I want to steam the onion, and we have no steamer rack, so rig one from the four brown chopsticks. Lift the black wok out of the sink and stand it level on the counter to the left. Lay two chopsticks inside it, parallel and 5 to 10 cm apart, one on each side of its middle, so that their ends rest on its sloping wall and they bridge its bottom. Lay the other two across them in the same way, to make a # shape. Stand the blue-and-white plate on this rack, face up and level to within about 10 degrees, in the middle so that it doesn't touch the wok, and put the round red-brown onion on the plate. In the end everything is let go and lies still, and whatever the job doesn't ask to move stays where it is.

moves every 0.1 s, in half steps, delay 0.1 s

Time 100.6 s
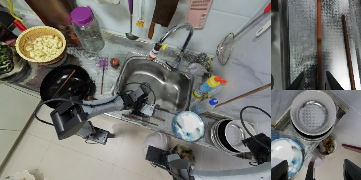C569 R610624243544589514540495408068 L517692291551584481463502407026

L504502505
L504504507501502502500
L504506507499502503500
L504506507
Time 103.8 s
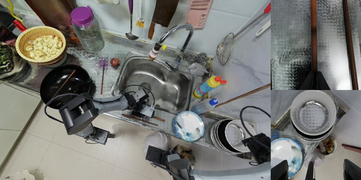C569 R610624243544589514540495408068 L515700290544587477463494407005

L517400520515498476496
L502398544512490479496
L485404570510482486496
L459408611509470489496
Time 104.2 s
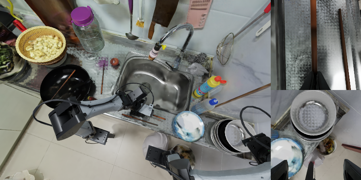C569 R610624243544589514540495408068 L513691292549585481466499406005

L446404634513464487496
L427406642515460487496
L415412638515460487496
L401422626515460489496
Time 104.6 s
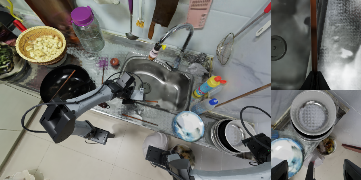C569 R610624243544589514540495408068 L498683311551586494490498400005

L391426616515460489496
L380428603516460491496
L372430597518458490496
L365432583518458492496
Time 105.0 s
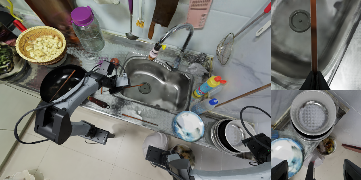C569 R610624243544589514540495408068 L476679328549587509519499402005

L360436572517458494496
L354440557518458496496
L348442549518458496496
L344448531518458498496
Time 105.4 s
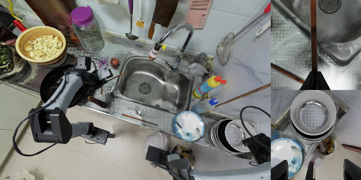C569 R610624243544589514540495408068 L449676337544587524548500412005

L341450521519458500496
L341456502518460503496
L341462490518460503496
L348472479518462504496
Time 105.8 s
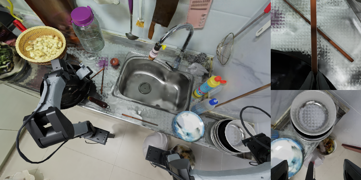C569 R610624243544589514540495408068 L420675336534587537572501431005

L357480470516464505496
L387498470514472504496
L412514470511480503496
L457540478501492496496
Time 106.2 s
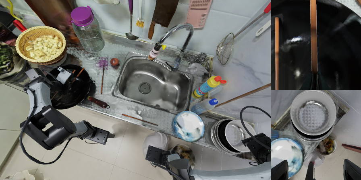C569 R610624243544589514540495408068 L396675330521586547587507450005

L483558487494498487496
L499558496491502484496
L501550497491502484496
L502532499496502487496
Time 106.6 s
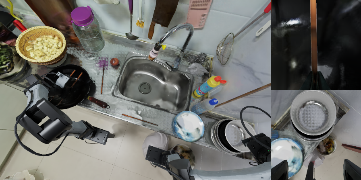C569 R610624243544589514540495408068 L392686327524587542588498453005

L501520502499502490496
L499506504503502495496
L498498507505502496496
L498492507508502497496
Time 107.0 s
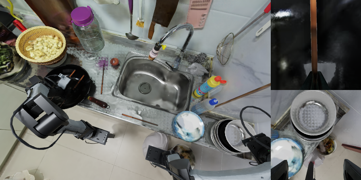C569 R610624243544589514540495408068 L393691326528588538588492454005

L498492507508502497496
L498492507508502497496
L496492508506502498496
L497494505
L497494505
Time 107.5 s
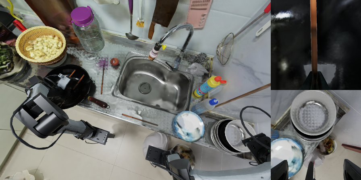C569 R610624243544589514540495408068 L393691326529587539588491453005

L496492506
L496494506
L495494504
L495494504
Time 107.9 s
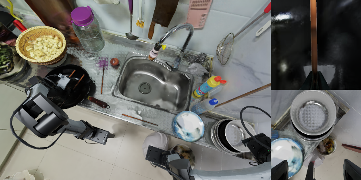C569 R610624243544589514540495408068 L393691326530587540588491452005

L495494504
L495494504
L497494503
L499498503
L500498500
hold
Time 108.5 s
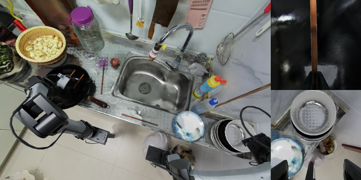C569 R610624243544589514540495408068 L393690327530587540588492452005

L500500500500500500518
L500500500501500502518
L500500500500500500512
hold
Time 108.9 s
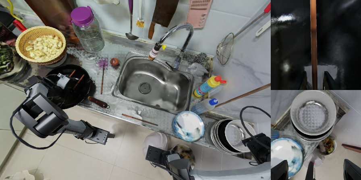C569 R610624243544589514540495408068 L393690327530587540588492452022

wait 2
L497478503507500508500
L494454506513500515500
L497426509519498519500
L500410513519498519500
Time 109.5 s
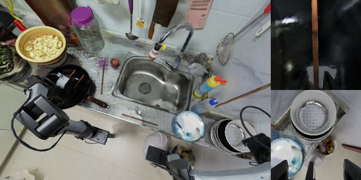C569 R610624243544589514540495408068 L392686327527586543588497452022

L528422528509490509500
L549438547503482503500
L583464567494470496500
L596478580491458492500
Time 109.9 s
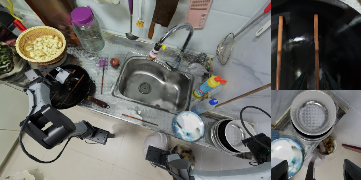C569 R610624243544589514540495408068 L398675333522585549588505453022

L607496589489446491500
L609508592488436489500
L604530592485432488500
L599548589485430486500
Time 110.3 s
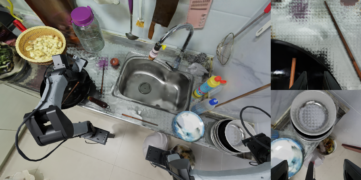C569 R610624243544589514540495408068 L420674349519585548594499465022

L578560575489436491500
L561562564494442494500
L530554539497454497500
L514546523500466500500
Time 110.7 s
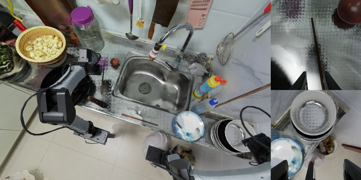C569 R610624243544589514540495408068 L436684361514588546599491487022

L499526511501476502500
L496520499497484505500
L494516494497490505500
L496514493497494505500
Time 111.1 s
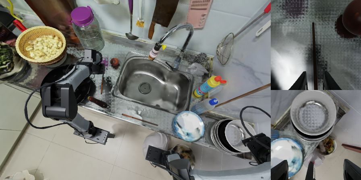C569 R610624243544589514540495408068 L437687363510587548599490498022

L497514492497496505500
L498514494497496505500
L497514492497496505500
L497514492
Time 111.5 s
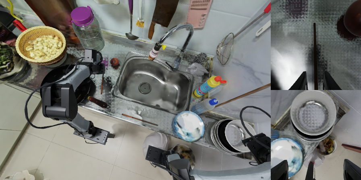C569 R610624243544589514540495408068 L437687364509587548600491499022

L497512492
L497510492
L501506496
hold
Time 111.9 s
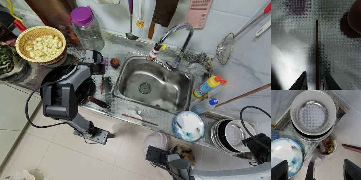C569 R610624243544589514540495408068 L437689363507588547600492501022

hold
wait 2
L502506499
L506510498497502499500
L507516496494502500500
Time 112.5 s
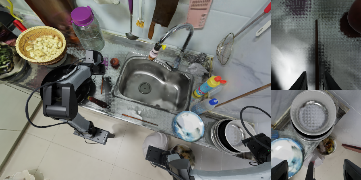C569 R610624243544589514540495408068 L437689363507588547600492500022

L507518496494502500500
L505516496494500500500
L501512496
L501514496496500499500
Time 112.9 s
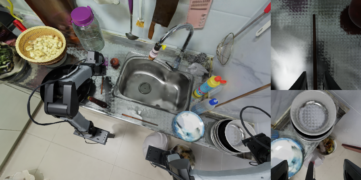C569 R610624243544589514540495408068 L438692362507589545600492500022

L499514496494500500500
L499516496494500500500
L499516496
L499514496496500499500
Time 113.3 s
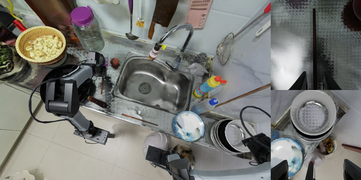C569 R610624243544589514540495408068 L438695362507590542600493500022

L499514496494500500500
L499516496494500500500
L499514496
L499512496496500499500
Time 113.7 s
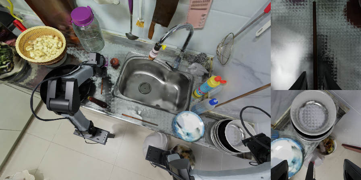C569 R610624243544589514540495408068 L438698361506592540600493500022

L499514496494500500500
L500516494494500500500
L499514496
L499512496496500499500
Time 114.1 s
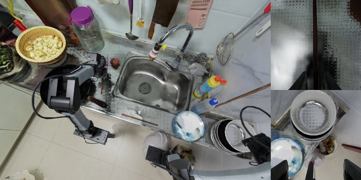C569 R610624243544589514540495408068 L438700360506593537600493501022

L498516494494500500500
L500516494494500500500
L500500500500500500500
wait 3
L500502500500500500478
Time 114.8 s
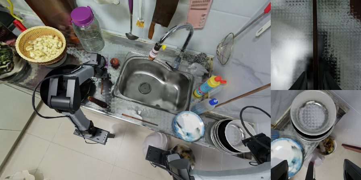C569 R610624243544589514540495408068 L438701360506593537600493501022

L500502500500500500478
L499502498500500500495
L499502498
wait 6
L506480504504500499496
L509460509510500499496
L514426516520500497496
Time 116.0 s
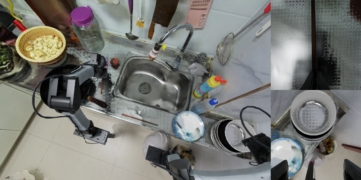C569 R610624243544589514540495408068 L438701360506593537600493501005

L516394524530500496496
L511366526539500496496
L506358523539498496496
L496366512528494497496
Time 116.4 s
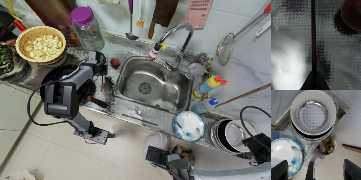C569 R610624243544589514540495408068 L440689363508587548600492499005

L486374503518490498496
L461374496515480499496
L438364497516472499496
L401370482516456499496
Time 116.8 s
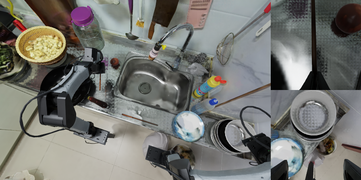C569 R610624243544589514540495408068 L438677359506587549600491503005

L372380469516444499496
L351402452513434500496
L343414445513428500496
L337434440512426498496
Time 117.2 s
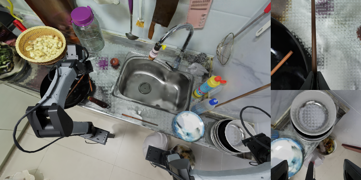C569 R610624243544589514540495408068 L419666350492588548595492531005

L336448437512424498496
L341468433510428499496
L348486430508430499496
L368508434506438500496
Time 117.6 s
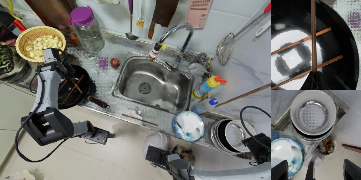C569 R610624243544589514540495408068 L393664338476588541574490566005

L385530439504446499496
L417556452499460498496
L437572462499470498496
L465578472492482496496
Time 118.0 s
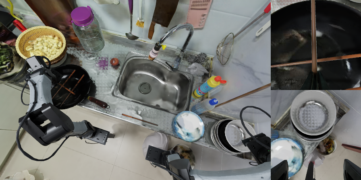C569 R610624243544589514540495408068 L376671330466587535554488583005

L479574475487488492496
L488564483484492491496
L489552487487494492496
L490534489490494495496
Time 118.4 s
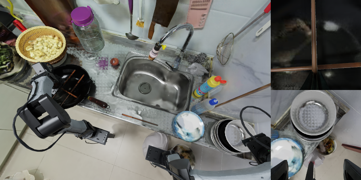C569 R610624243544589514540495408068 L374685327469591527549491587005

L490522489493494498496
L489508491497494499496
L487500492
L487498494
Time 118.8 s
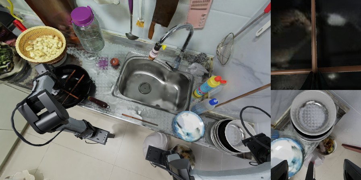C569 R610624243544589514540495408068 L375689327471593523549493587005

L487498494
L487496494
L487498494
L489498493
L492496496
L495496497
L495496497
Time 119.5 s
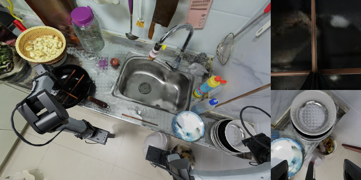C569 R610624243544589514540495408068 L374689326471593523547493588005

L496496499
L497492503
L497492503
L497492503
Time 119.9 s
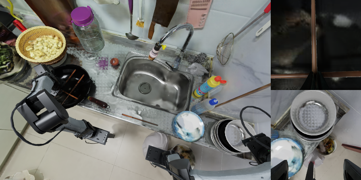C569 R610624243544589514540495408068 L373690326471593522547494588005

L497494503
L497494505
L497494505
L497494505
L497494505
L499494504
L499496503
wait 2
L501498502501500502518
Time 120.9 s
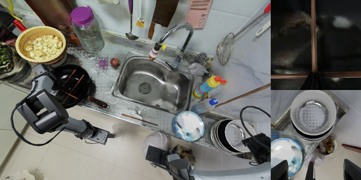C569 R610624243544589514540495408068 L373689326471593522547494588005

L501498502501500502518
L501498502501500502513
hold
hold
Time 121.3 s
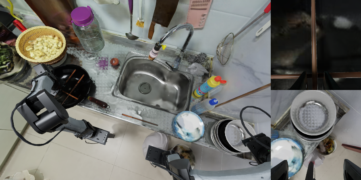C569 R610624243544589514540495408068 L373689326471593522546494588022

hold
L501476504508502504500
L497454505513502508500
L503432509516504511500
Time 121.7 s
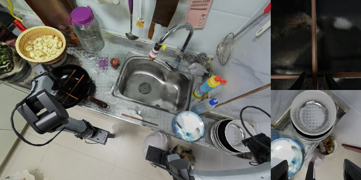C569 R610624243544589514540495408068 L373688326470593523546494588022

L511426513516508511500
L548442530511526509500
L581458547504544507500
L622474556499566504500
